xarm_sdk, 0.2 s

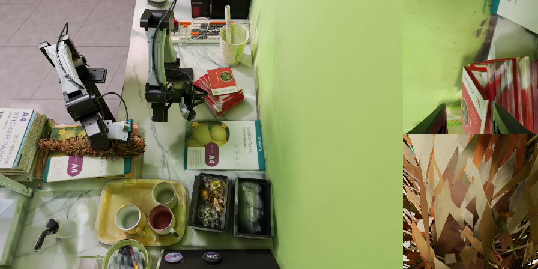R 409 7 103, 7 6 -100, 100 2 7, 41. L 218 356 137, -14 95 -29, 14 -27 -95, 39. Camera 828 345 1014, -45 0 -89, 0 100 0
right.set_servo_cartesian([408.6, 7.0, 102.6, 175.7, -3.1, 91.5])
right.set_gripper_position(359)
left.set_servo_cartesian([218.3, 355.8, 136.8, -106.8, -5.1, 10.2])
left.set_gripper_position(339)

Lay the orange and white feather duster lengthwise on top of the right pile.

right.set_servo_cartesian([411.0, -1.1, 104.8, 175.0, -2.0, 92.1])
right.set_gripper_position(172)
left.set_servo_cartesian([210.9, 357.5, 143.5, -104.2, -0.2, 9.0])
left.set_gripper_position(348)
